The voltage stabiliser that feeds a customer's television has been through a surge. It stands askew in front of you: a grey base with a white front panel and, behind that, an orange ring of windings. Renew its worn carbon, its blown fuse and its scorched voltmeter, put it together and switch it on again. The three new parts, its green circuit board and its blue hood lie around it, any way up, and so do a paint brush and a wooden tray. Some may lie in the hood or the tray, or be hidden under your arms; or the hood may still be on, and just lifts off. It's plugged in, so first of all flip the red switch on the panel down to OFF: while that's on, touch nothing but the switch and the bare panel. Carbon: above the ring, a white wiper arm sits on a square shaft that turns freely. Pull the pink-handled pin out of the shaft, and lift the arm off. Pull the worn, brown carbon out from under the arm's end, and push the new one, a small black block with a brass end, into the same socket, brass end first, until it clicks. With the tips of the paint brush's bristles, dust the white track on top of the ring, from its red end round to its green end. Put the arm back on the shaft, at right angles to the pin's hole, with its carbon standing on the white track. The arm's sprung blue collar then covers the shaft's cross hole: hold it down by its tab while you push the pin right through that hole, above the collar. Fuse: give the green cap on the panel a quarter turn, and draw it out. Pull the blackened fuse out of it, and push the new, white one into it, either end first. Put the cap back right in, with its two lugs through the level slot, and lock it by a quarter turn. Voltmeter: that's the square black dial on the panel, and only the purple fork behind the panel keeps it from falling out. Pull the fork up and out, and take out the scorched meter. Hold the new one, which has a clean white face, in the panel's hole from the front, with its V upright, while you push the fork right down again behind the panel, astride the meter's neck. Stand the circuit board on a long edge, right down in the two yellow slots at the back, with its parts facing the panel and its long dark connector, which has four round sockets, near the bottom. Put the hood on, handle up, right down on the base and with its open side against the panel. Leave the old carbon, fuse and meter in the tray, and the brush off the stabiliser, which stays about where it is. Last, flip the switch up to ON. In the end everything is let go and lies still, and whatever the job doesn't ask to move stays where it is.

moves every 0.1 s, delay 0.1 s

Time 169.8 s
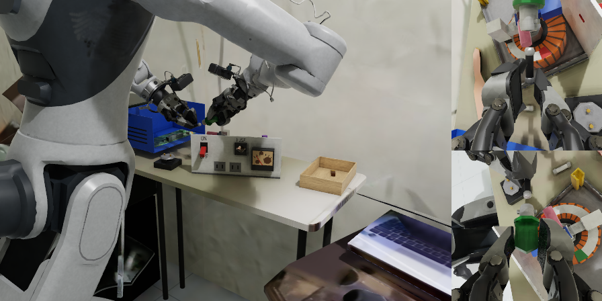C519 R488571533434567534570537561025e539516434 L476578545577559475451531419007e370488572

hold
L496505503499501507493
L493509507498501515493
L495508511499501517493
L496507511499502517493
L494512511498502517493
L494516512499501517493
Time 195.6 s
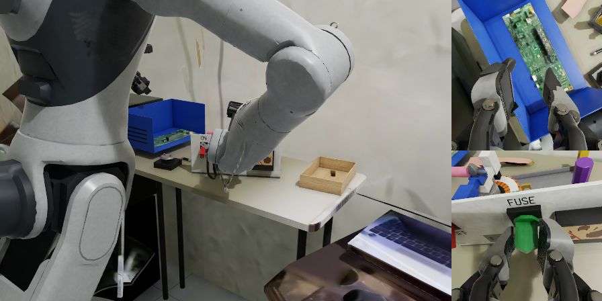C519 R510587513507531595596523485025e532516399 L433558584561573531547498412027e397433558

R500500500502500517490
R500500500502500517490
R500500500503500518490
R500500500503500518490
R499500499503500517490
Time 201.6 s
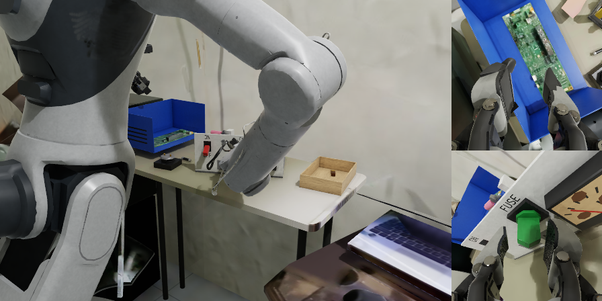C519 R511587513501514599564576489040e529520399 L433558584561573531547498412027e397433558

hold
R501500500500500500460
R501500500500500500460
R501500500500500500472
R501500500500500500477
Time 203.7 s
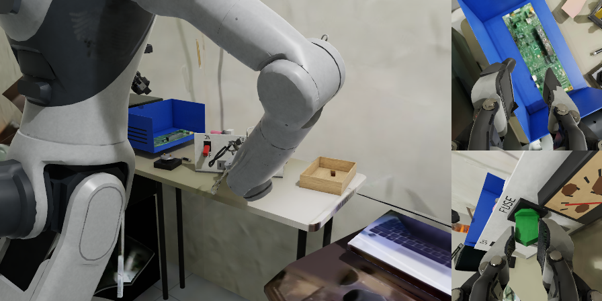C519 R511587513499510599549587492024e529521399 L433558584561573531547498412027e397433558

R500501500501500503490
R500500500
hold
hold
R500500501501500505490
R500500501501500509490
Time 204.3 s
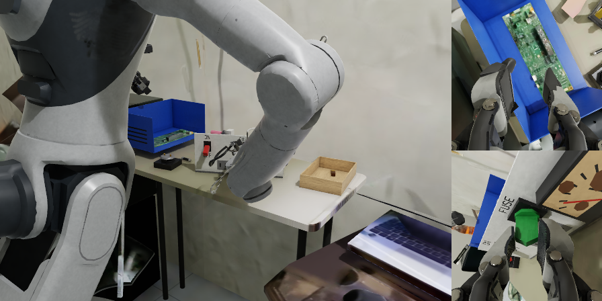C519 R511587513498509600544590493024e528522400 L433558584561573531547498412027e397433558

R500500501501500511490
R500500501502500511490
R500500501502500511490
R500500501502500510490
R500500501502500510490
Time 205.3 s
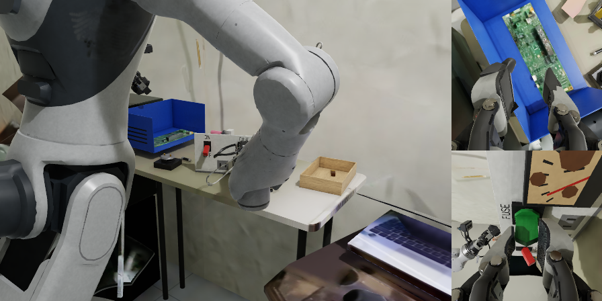C519 R512586513496500600506600500024e527524402 L433558584561573531547498412027e397433558

R499500501501500506490
hold
hold
hold
R499500501500500500517
R500499501500500500517
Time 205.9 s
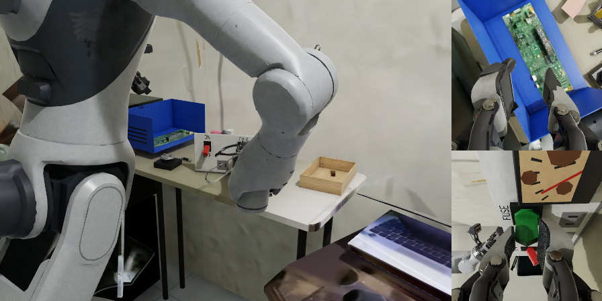C519 R512586513496499600500600501025e527525403 L433558584561573531547498412027e397433558

R500499501500500500514
R499499500
hold
hold
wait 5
R500501490 L509502492500503501513
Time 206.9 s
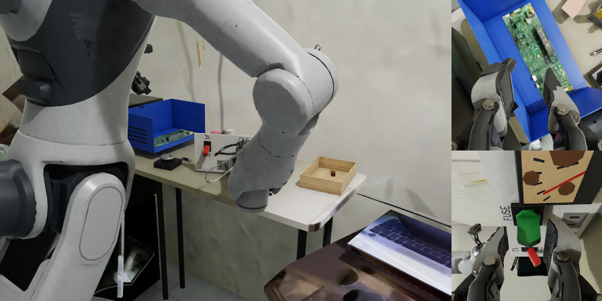C519 R511586513496499600500600501039e527524402 L433558584561573531547498412027e398433558

R501501482 L518503483500505502513
R501502479 L524505475500507502508
R501501482 L526506473500508502500
R500501484 L526506473499508502500
R500501490e495499491 L526506473499508502500
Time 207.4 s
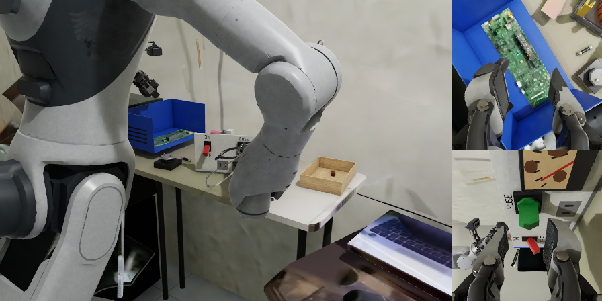C519 R512586505496499600501600501039e527522399 L444560574561575524537500407039e404434556

R499501496e493502492 L527506473500508503500
L527506471500509503500
L528505471499509502500
L527506473499508502500
L528506474500508502500
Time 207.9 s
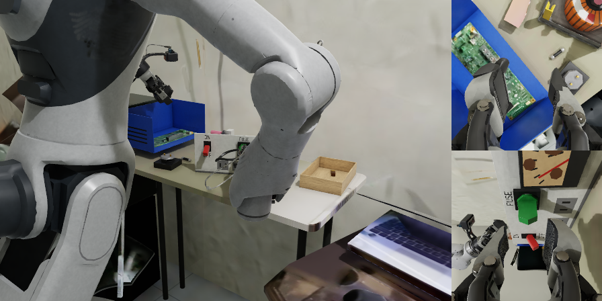C519 R512586504496499600501600501039e526522397 L457563561561578515524500403039e412435552

L517504483500505501500
Re494503495 L517503483500505501500
Re492504494 L521505480500507502500
L528505473500509502500
L517503484500505501500e514502490
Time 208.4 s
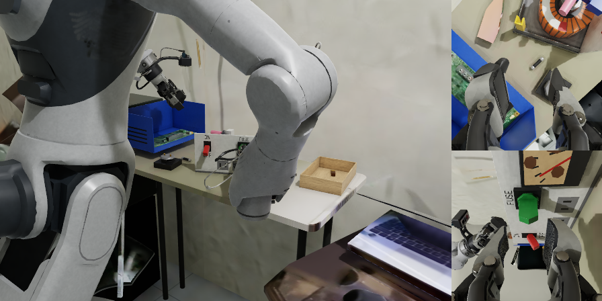C519 R512586504496499600500600501039e524523396 L467565551560580508513501401039e419436548

L517503483500505501500
L522505479500506502500
L528505473500508502500
Re493503495 L517503484500505501500
Re492504494 L517503484500505501500
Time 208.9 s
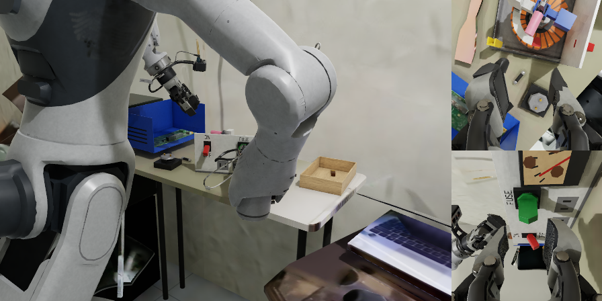C519 R512586504495499600501600501039e524523395 L477567542558581502503501400039e426438543

L522505479500507502500
L528505472500509502500
L517503483500505501500e502507504
L516503484500504501500e500508507
L518504482499505502500
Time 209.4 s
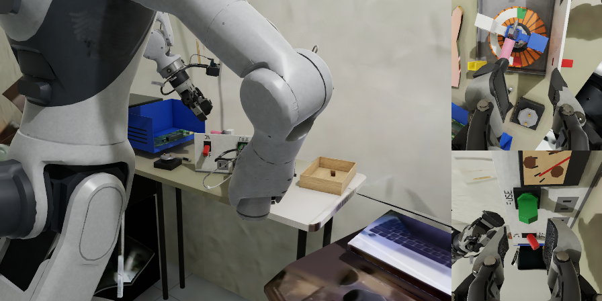C519 R512586504496499600500600501039e522524393 L486569533555583498493501400039e430440541

Re492503495 L521503479499506501500
Re491504494 L516503484500505501500
L511502488500503501500e500508507
L509502491500503500500e497509511
L509501492
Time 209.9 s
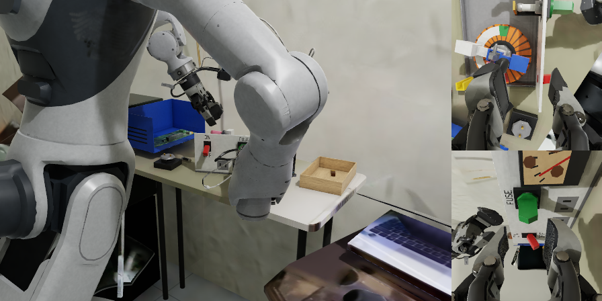C519 R512586504496499600500600501039e520525392 L493570526553584493485501401039e432444541

L507502493499502501500
L506501493
Re492504495 L506501494500502500500e498507507
Re491504494 L505501494e497508509
L505501495499501500500
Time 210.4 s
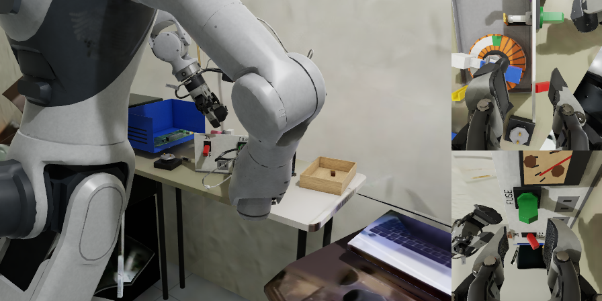C519 R512586504496499600501600501039e519525391 L496571523553585491483501402039e432446543

L505501495
L503501497
L501501498
hold
hold
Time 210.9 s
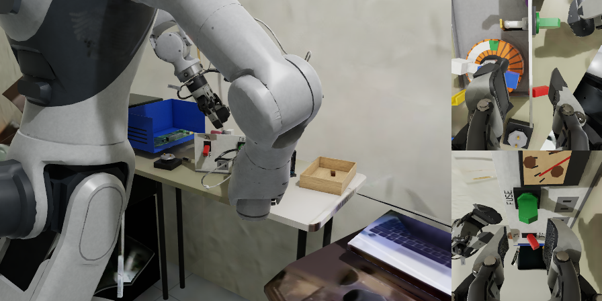C519 R512586504496499600500600501039e518526391 L497571522553585491482500402039e433448544

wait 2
L503505499500500500482
L506509498500500500482
L507512498500500500488
L507513499e502517507
L504508500e498514510
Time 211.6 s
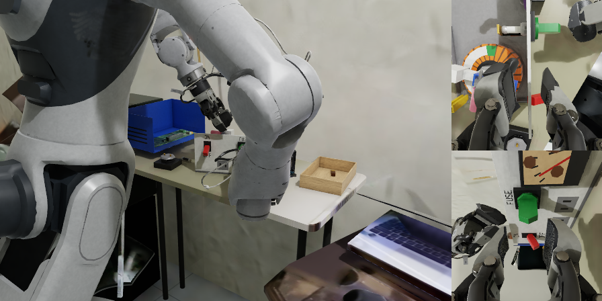C519 R512586504496499600500600501039e518526391 L500575521552585491481501402022e434451544

L504506499
L506506499
L505507499
L503505500e498509507
L502505500e497510508
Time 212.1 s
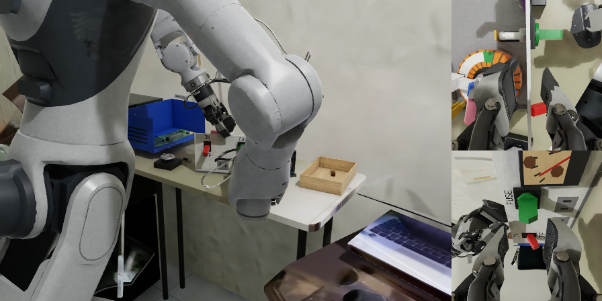C519 R512586504496499600500600501039e518526391 L502578521552585491481501402022e435456546

L504505500
L505506499
L504505500
L502504499
L500502500e497504505
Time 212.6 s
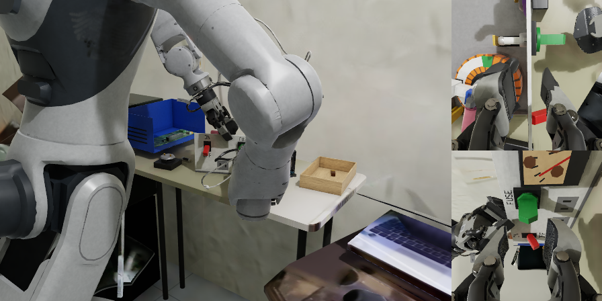C519 R512586504496499600500600501039e518526391 L504580521553584490482500402022e435460548

L499501500500501500478e497503505
L500499501499500500478
L500499500499500500488
hold
hold
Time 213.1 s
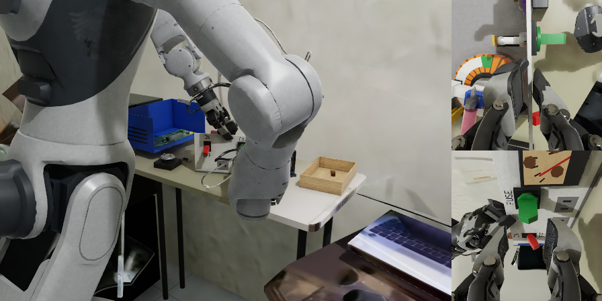C519 R512586504496499600500600501039e518526391 L503581521552585490481499402004e434461549

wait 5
L499500499
L498500498
L497500497500499500496
L496500495
L495500494
L495500493500499500496e496504506
L495500493e496505506
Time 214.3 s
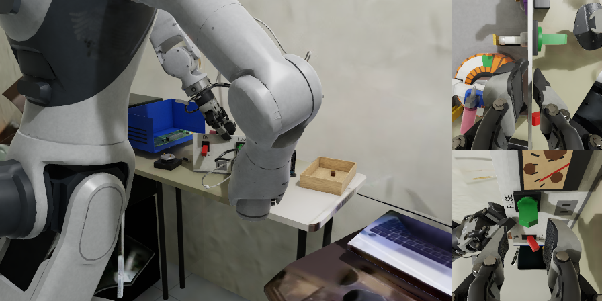C519 R512586504496499600500600501039e518526391 L502580520553584492483501401004e434461549

L496500492498499500496
L497500493
L498500494
L499500495
L499500495
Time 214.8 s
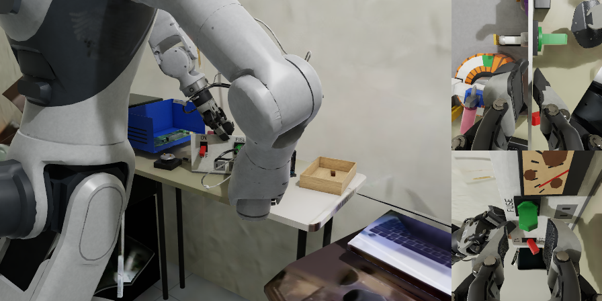C519 R512586504496499600500600501039e518526391 L501580520553584492484501401005e433462551

L499500495
L499500495
L499500495
L499500495
L499500495
L499500495
L499500495
L499500495
L499500495
L499500497500500501496
L499501499
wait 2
L500501499500500500518
L500500499500500500518
L500500499500501500515
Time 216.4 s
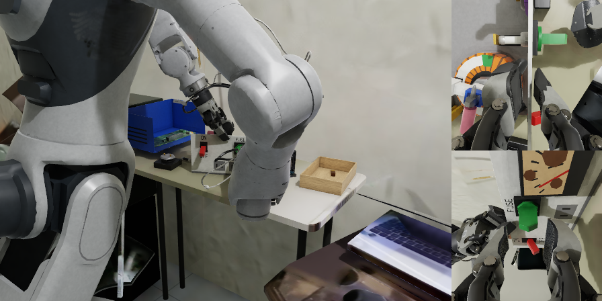C519 R512586504496499600500600501039e518526391 L501580519553585492484500401018e433461551

hold
hold
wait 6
L494491502
L488481502
L480477505500494501540
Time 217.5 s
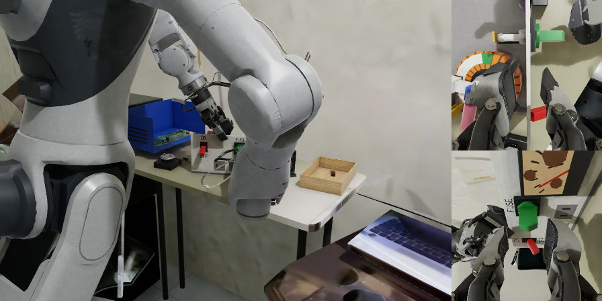C519 R512586504496499600500600501039e518526391 L498577520552585492483501401022e430459552

L476478507499489501540
L475487508497485502528
L476494509497483502509
L477498508497482502500
L476500506497482502500
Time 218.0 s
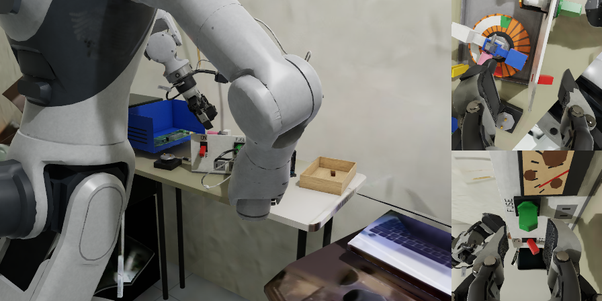C519 R512586504496499600500600501039e518526391 L486572525550587504510499401061e422455557

L477501507497482502500
L477501506497482503500
L477502507497482503500e489506508
L478503506496482502500e491505506
L477506508497482502500
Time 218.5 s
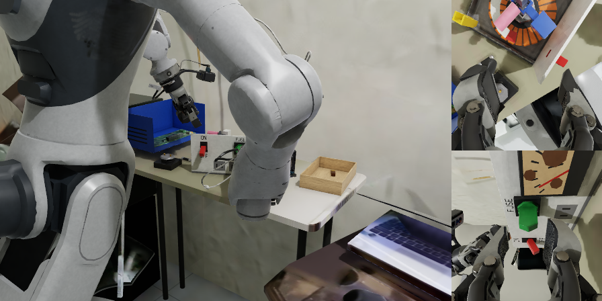C519 R512586504496499600500600501039e518526391 L475572530543589516542496410061e416459563

L477508508498482502500
L478512505497482503500e498511504
L478515504496482503500e504508500
L479519507498482503500
L480523506498482503500
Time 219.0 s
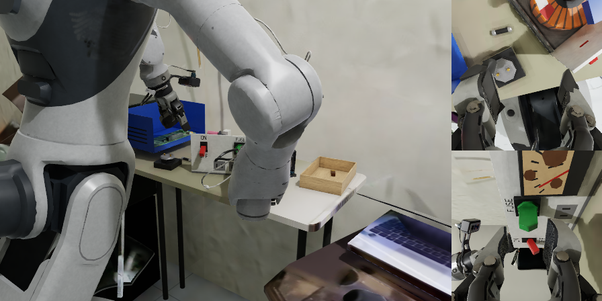C519 R512586504496499600500600501039e518526391 L464578534532591525570495428061e415464565

L487516502498489502500e506509498
L490514501498491501500e509504496
L490514505500490501500
L488516504499489502500
L491512501499493501500
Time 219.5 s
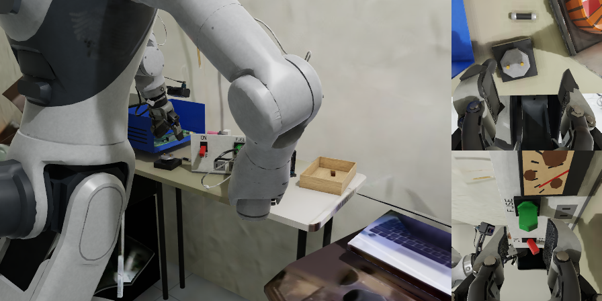C519 R512586504496499600500600501039e518526391 L458586535524593528583496444061e416470565

L494509501499494500500
L494508501499494501500
L494507502499495501500e502504499
L496506502500495500500e502503499
L495506502500496501500
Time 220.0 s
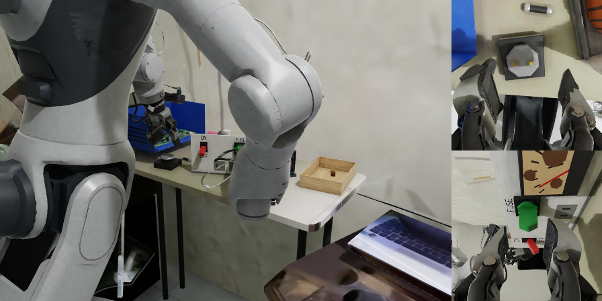C519 R512586504496499600500600501039e518526391 L456590536520593530588496452061e416474566

L495507500499496501500
L495507500499496501500
L497504501
hold
hold
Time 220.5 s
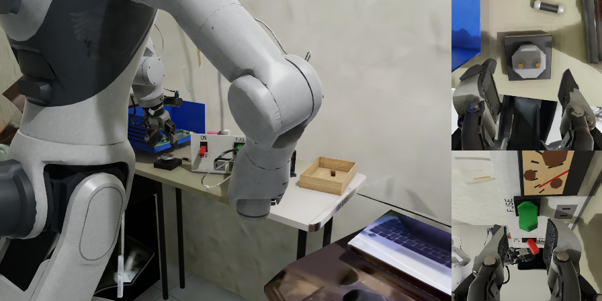C519 R512586504496499600500600501039e518526391 L454592537518594530590497456061e416476565

hold
L500508501
L500514502501499501500
L500515502
L500513501
L500511501
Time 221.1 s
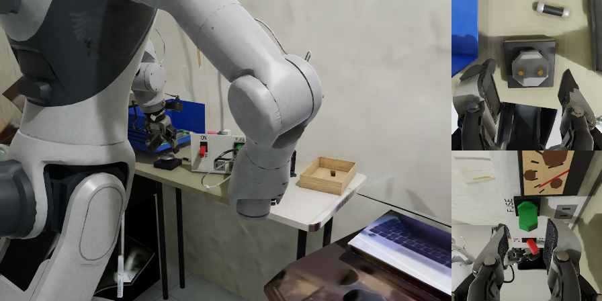C519 R512586504496499600500600501039e518526391 L455597538517594531590498457061e417479565

L500509500
L500505500
L500505500500500501500
L500507500
L500508500
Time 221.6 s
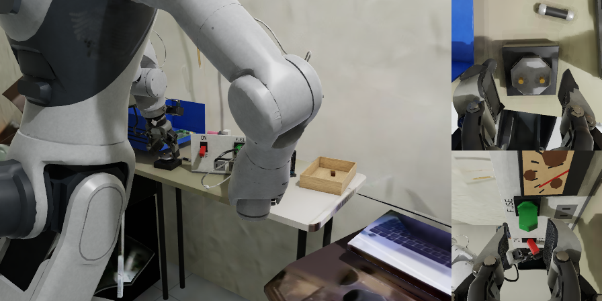C519 R512586504496499600500600501039e518526391 L455600538516594531590499457061e418481564

L500506500
L500503499
hold
L500500499500500500460
L500500499500500500460
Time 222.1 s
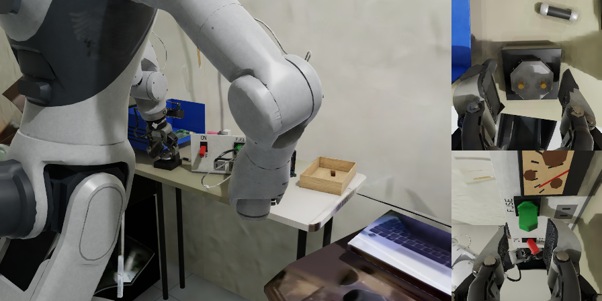C519 R512586504496499600500600501039e518526391 L455602539516594531590499457050e418483564

L500500499500500500460
L500500499500500500460
L500500499500500500460
L500500499500500500460
hold
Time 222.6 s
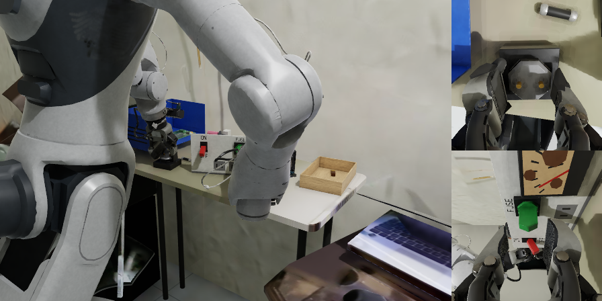C519 R512586504496499600500600501039e518526391 L455602539516594531590499457044e418482564

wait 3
L501495500
L502489500
L503485501
L504485502
L503490502
L502495502
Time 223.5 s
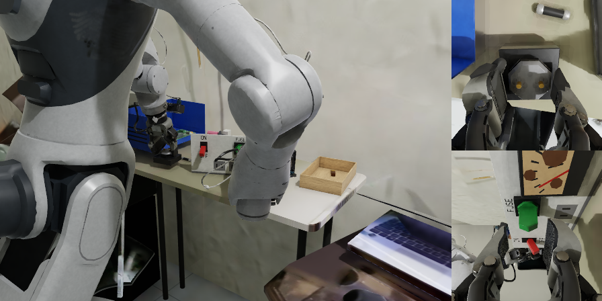C519 R512586504496499600500600501039e518526391 L456597538516594531590499457044e418479564

L500498502
L500499502
L501499502
L501499502
L501499502
L501499502
L501499502
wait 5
R500494497501500492500 L504487500498504498490
R499487494501500484500 L509474500495507496490
